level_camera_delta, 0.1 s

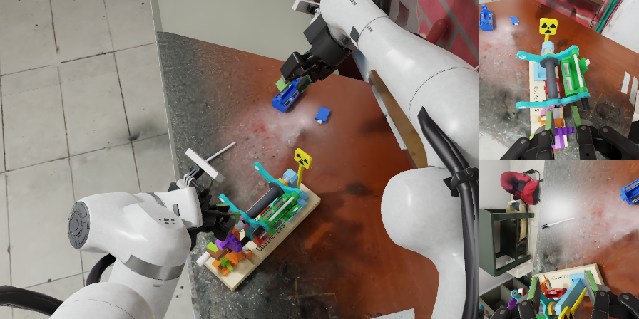R 110 949 753, -55 83 -12, 73 55 41, 61. L -21 967 458, 61 70 37, 70 -25 -67, 26. Camera 1208, 0 86 51, 100 0 0

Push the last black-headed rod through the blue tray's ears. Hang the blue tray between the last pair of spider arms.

R500504511506491496501 L484498529502502503499
